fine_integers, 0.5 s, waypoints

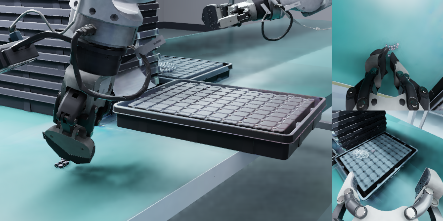R 260 -342 123, 93 26 -24, 27 -96 2, 121. L 437 254 22, 29 -5 -96, -17 -98 0, 3. Camera 288 767 233, 6 -96 -29, -100 -7 0
26017,-34226,12337,-23326,-3388,-18291,12060,43744,25370,2233,30732,-2708,4594,279

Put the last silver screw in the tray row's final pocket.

26017,-34226,12337,-23326,-3388,-18291,12060,43023,25702,4520,30733,-2660,4613,0
